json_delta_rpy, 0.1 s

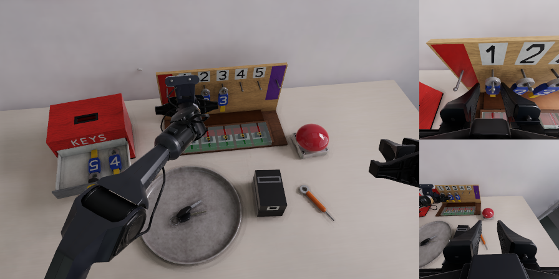R 264 -322 308, 86 -4 -50, -5 -100 -1, 32. L 614 23 108, 85 2 -53, 2 -100 -1, 44. Camera 14 24 698, 61 -7 -79, -12 -99 0

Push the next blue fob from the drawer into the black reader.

{"right": {"grip": 0.33}, "left": {"position": {"x": -0.4, "y": -1.8, "z": 0.2}, "rotation": {"roll": -0.3, "pitch": 0.1, "yaw": -0.4}}}
